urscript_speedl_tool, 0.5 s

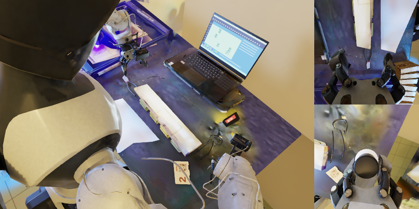R 295 837 296, 28 87 40, 82 0 -57, 61. L -107 751 750, 29 87 -41, -82 0 -57, 103. Camera 915, 0 81 59, 100 0 0

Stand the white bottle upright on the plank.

speedl(in_tool([0.007, -0.013, -0.007, 0.02, 0.00, -0.04]), a=5) # right
rq_move(159) # right
speedl(in_tool([0.000, 0.000, 0.000, 0.00, 0.00, 0.00]), a=5) # left
rq_move(36) # left
